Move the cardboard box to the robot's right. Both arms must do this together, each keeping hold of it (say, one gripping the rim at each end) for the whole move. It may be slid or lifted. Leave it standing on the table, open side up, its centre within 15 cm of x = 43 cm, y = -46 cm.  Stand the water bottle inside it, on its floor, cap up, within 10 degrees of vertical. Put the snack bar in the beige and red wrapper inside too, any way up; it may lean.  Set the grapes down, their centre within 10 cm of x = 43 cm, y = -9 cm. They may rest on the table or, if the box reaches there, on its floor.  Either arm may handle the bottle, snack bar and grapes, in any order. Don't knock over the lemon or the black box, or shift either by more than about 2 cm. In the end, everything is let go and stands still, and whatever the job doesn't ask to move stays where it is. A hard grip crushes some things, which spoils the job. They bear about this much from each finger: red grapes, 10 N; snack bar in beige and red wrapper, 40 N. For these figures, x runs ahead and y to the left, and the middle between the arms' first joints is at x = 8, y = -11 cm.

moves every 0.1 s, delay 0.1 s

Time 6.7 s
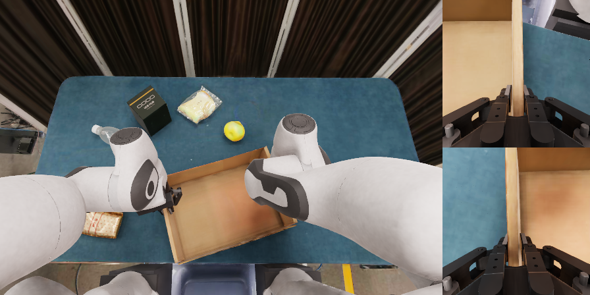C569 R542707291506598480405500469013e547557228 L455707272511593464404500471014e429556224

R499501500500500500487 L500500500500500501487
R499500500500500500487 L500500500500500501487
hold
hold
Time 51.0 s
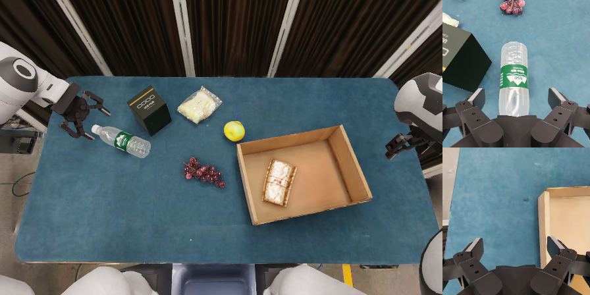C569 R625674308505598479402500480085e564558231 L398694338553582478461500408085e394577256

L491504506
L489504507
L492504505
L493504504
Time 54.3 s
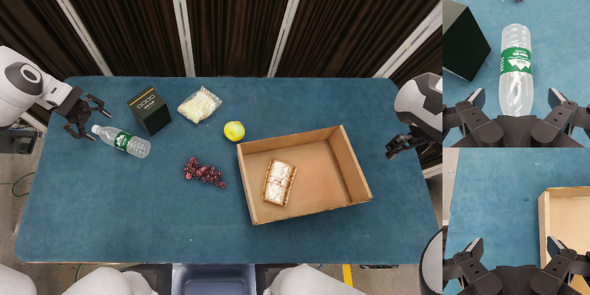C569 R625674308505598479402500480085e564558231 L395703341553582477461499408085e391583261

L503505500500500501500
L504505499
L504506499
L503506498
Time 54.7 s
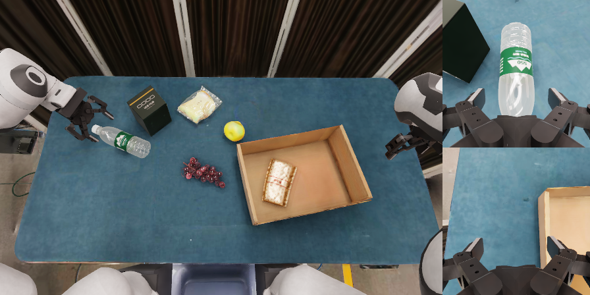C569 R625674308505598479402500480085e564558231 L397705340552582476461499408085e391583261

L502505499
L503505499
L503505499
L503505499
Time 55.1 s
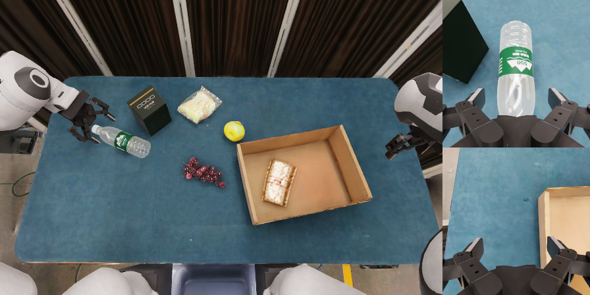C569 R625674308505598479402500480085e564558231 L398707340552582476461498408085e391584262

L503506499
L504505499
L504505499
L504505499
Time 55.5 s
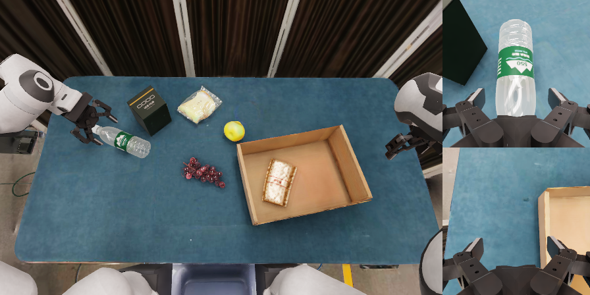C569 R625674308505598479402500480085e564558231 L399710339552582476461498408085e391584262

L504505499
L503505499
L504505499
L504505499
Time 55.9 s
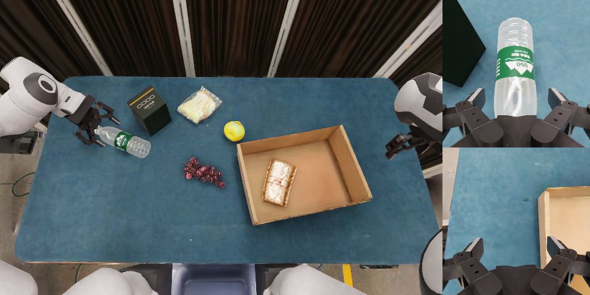C569 R625674308505598479402500480085e564558231 L400712339552582476461498408085e391585263

L504505499
L504505500
L504505500
L504504499
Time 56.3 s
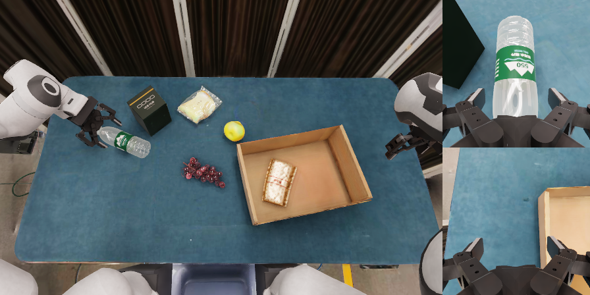C569 R625674308505598479402500480085e564558231 L401714338552582476461498408085e391585263

L505505499
L505505499
L504505500
L504505499
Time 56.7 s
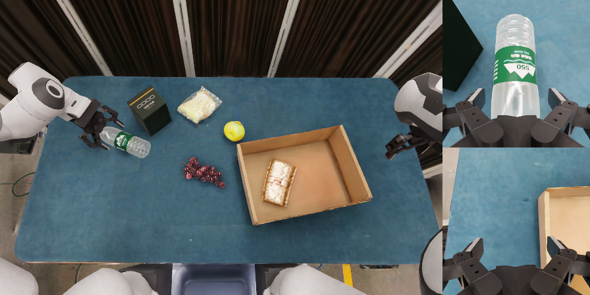C569 R625674308505598479402500480085e564558231 L403716337552582476461498408085e391586264

L504505499
L504504499
L505505500
L505505500
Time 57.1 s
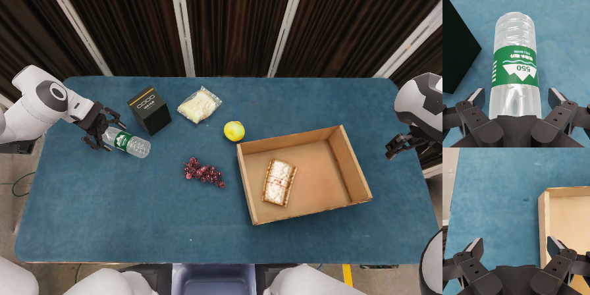C569 R625674308505598479402500480085e564558231 L404718337552582476461498408085e391586264

L504504499
L502502500
hold
hold
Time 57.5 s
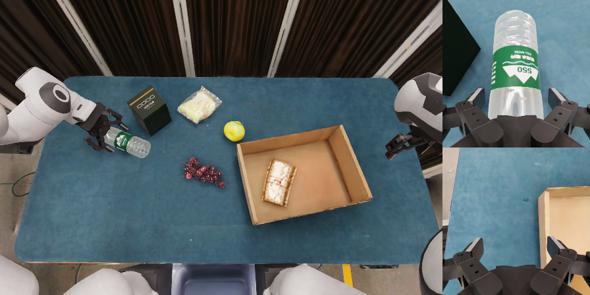C569 R625674308505598479402500480085e564558231 L405719337552582476461498408085e391587265

hold
L501499500501500499460
L501499500501500499460
L501500500500500500460
L500500500500500500460
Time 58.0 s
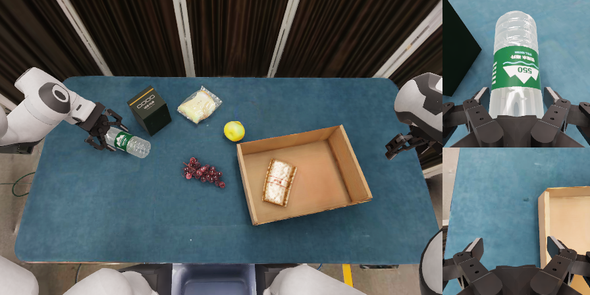C569 R625674308505598479402500480085e564558231 L405719337553582477461499408069e390587264

L500500500500500500460
L500500500500500500460
L500500500500500500460
L500500500500500500460
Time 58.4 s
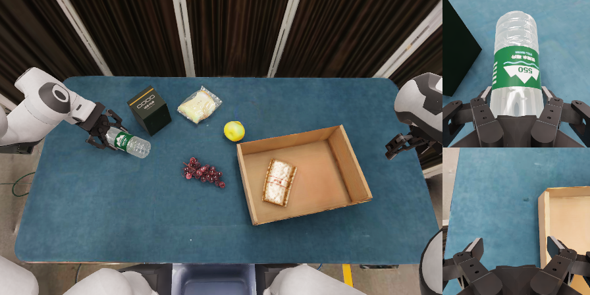C569 R625674308505598479402500480085e564558231 L405719337553582477461499408061e391586264

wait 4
L500494500
L500488500
L500473500
L501462500
L501453499
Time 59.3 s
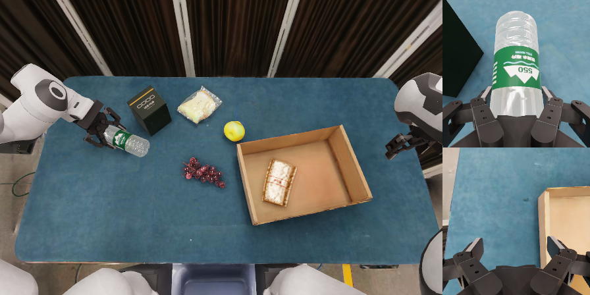C569 R625674308505598479402500480085e564558231 L405715337552582477461499408061e392585263

L501453499
L501471499
L501490500
L501503500
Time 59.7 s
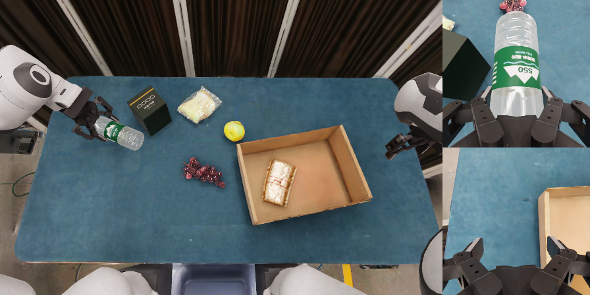C569 R625674308505598479402500480085e564558231 L405698337552582477460499408061e396576256

hold
L499495502
L501496501
hold
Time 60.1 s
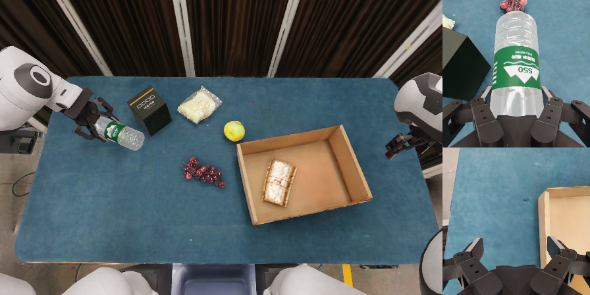C569 R625674308505598479402500480085e564558231 L405699337552582477461499408061e396577257

hold
hold
hold
hold
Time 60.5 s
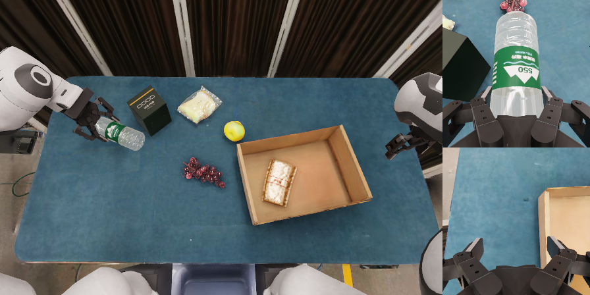C569 R625674308505598479402500480085e564558231 L405699337552582477461499408061e396577257

L508489498497497503490
L516479495494493506490
L529467491492490509490
L534464489491488510490
L533470489492489509490
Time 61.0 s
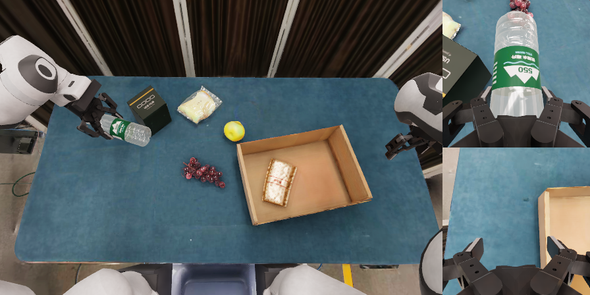C569 R625674308505598479402500480085e564558231 L413689335548584475473487405061e403571252

L528475491493490508490
L525480491493491507490
L525481491493491507490
L527481492494491507490
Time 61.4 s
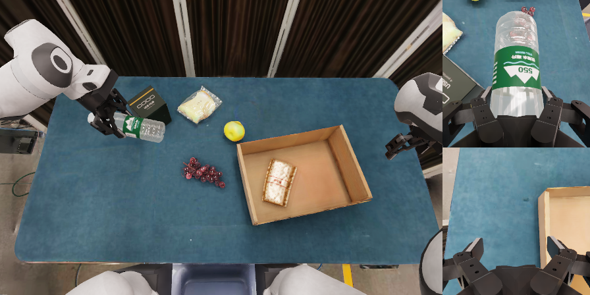C569 R625674308505598479402500480085e564558231 L426679331542586472490473404061e413564245

L527481492494491507490
L527482491493492507490
L527483492493492507490
L527484493494491507490
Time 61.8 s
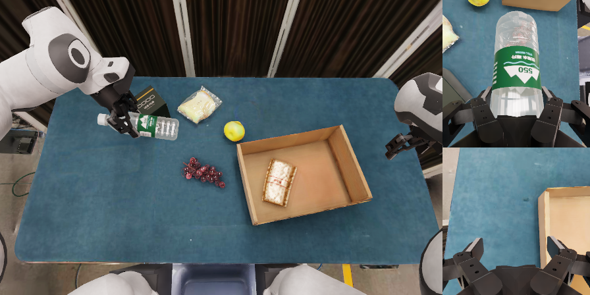C569 R625674308505598479402500480085e564558231 L438671328537587468505463407061e420561241

L527483493494491507490
L528484492494492507490
L529485492494492507490
L529486492494491507490
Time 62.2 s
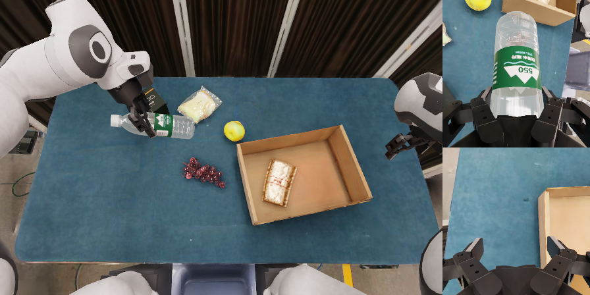C569 R625674308505598479402500480085e564558231 L450665324532588464522456413061e424560238

L528485492494491507490
L529485492494492507490
L530486493493492507490
L530488493493491507490
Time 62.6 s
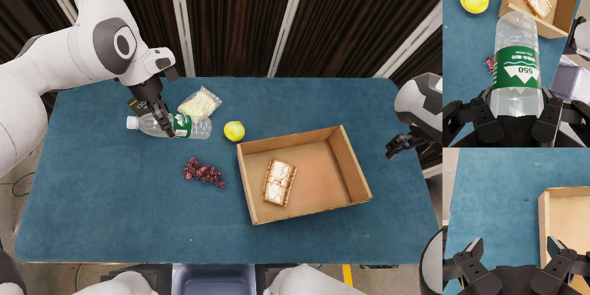C569 R625674308505598479402500480085e564558231 L463659321528587459537451421061e428559236

L529489494494491506490
L529489493494491506490
L531489492493492507490
L531489493493492507490
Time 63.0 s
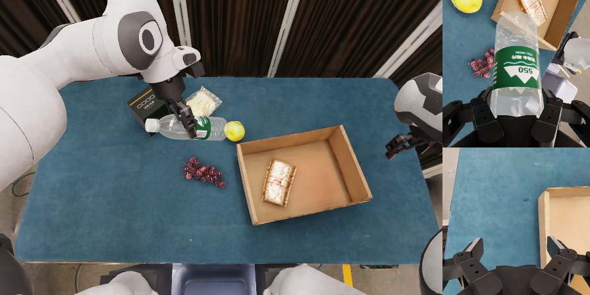C569 R625674308505598479402500480085e564558231 L474655317525586455551448431061e429559237

L531491494494491507490
L529492494494491507490
L531491493494492506490
L533492493493492506490
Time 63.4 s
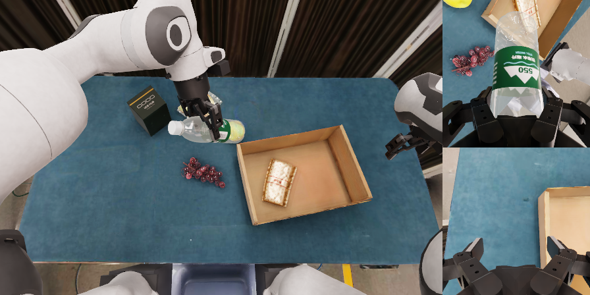C569 R625674308505598479402500480085e564558231 L489650313522583449566449445061e431561241

L532493493493491507490
L532494493493491507490
L533494494494491507490
L533494493494491506490
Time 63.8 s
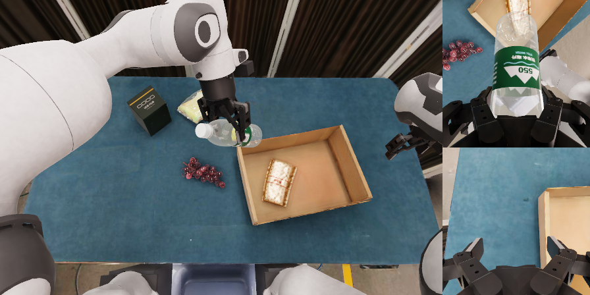C569 R625674308505598479402500480085e564558231 L503648310521580443578451460061e433563246

L533495493494491506490
L532496492493491507490
L533497493493492507490
L534498493493492506490
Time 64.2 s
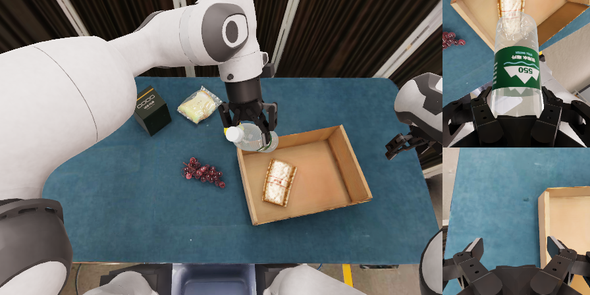C569 R625674308505598479402500480085e564558231 L517646306521576439587456476061e436566251

L534499493494491506490
L533500493494491507490
L533501493494491507490
L534503493493491507490
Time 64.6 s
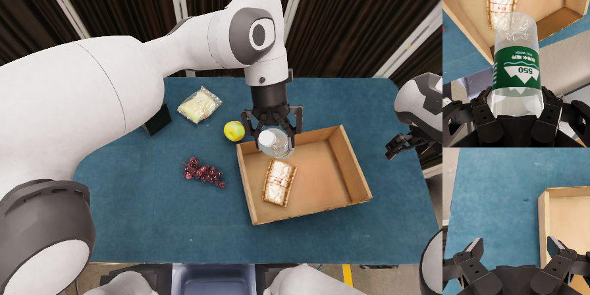C569 R625674308505598479402500480085e564558231 L531646302522572434593464491061e440571258

L533505493493491506490
L534506494494491506490
L534506494494491507490
L533508493493491507490
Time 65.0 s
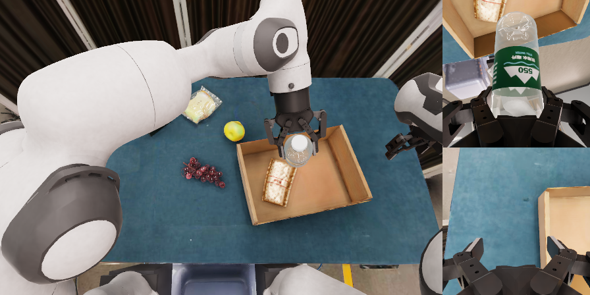C569 R625674308505598479402500480085e564558231 L544648298524567430596473507061e445577263

L533510493493491507490
L531513494494491506490
L531513494494491506490
L530516493494491507490
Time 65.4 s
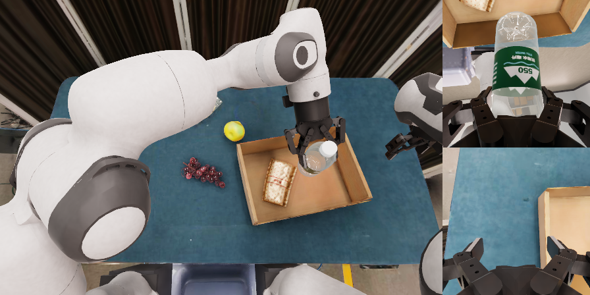C569 R625674308505598479402500480085e564558231 L556652295526563427597483520061e451582267

L529519494493491507490
L528521494493491507490
L527522495494491506490
L523525496497495504490
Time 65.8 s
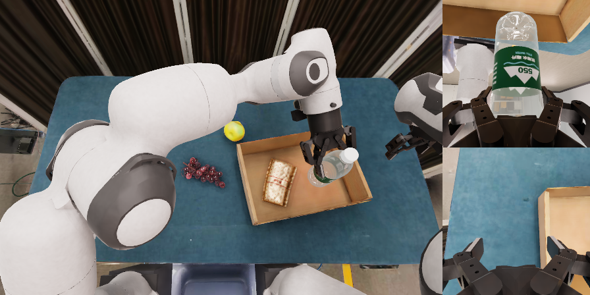C569 R625674308505598479402500480085e564558231 L569661292530558424593498536061e458591271

L522527495
L519530496
L517531498
L512532498
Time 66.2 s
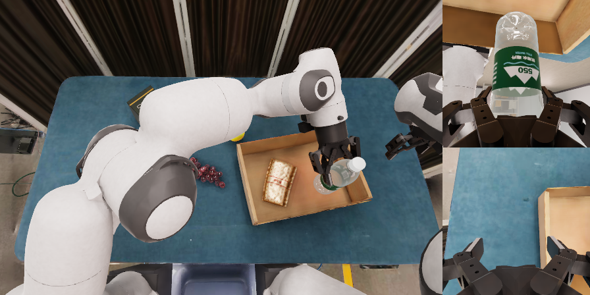C569 R625674308505598479402500480085e564558231 L577672290531557424592501538061e464598273

L510531499
L506520499
L504517500
L503516500
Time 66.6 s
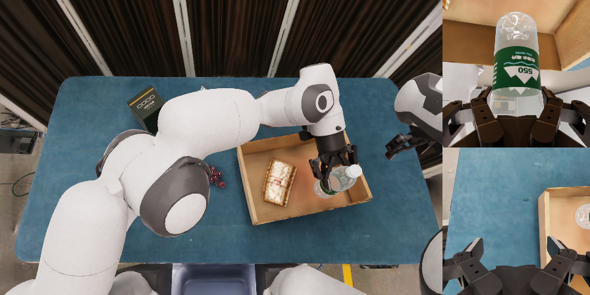C569 R625674308505598479402500480085e564558231 L581683289531557424592501538061e468605274

L503520500
L503515499
L502510500
L501507501
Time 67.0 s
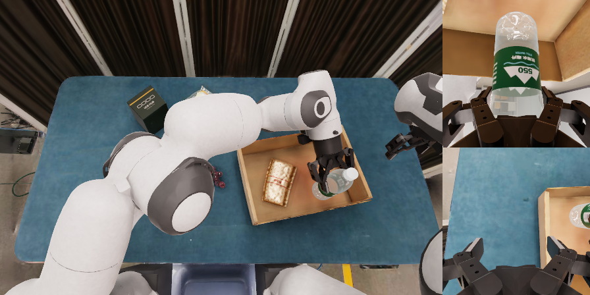C569 R625674308505598479402500480085e564558231 L582689289531557424592501538061e469608275

L501510500
L501509499
L501508500
L501507500
